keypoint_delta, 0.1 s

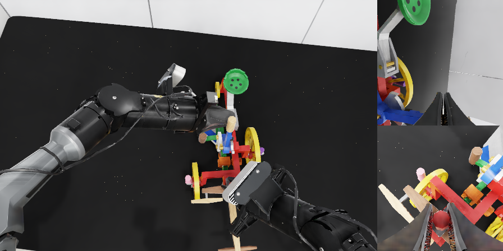R 79 655 133, -53 71 46, 65 -1 76, 13. L 72 601 250, 91 41 11, 41 -91 4, 0. Camera 800, 0 93 36, 100 0 0

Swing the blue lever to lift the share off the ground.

R500500500508500510492500490 L504498477501500493501500493
